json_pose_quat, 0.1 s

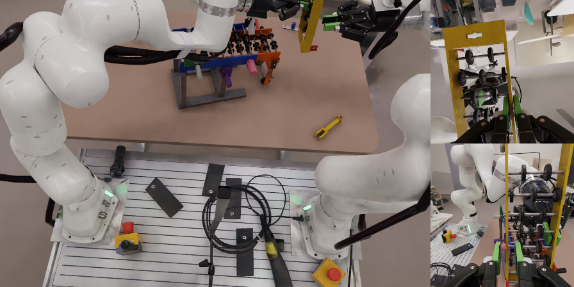R 412 -305 349, -9 99 -11, 100 9 0, 19. L 483 -249 345, 9 -98 -19, 100 9 0, 5. Camera -258 -27 1010, 40 1 -92, 6 -100 1
{"right": {"position": [0.412, -0.305, 0.349], "rotation": [0.494, -0.501, -0.550, -0.449], "gripper": 0.019}, "left": {"position": [0.483, -0.249, 0.345], "rotation": [0.470, 0.522, 0.568, -0.429], "gripper": 0.005}}

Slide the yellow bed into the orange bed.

{"right": {"position": [0.408, -0.285, 0.347], "rotation": [0.493, -0.502, -0.549, -0.450]}, "left": {"rotation": [0.471, 0.522, 0.567, -0.429], "gripper": 0.000}}
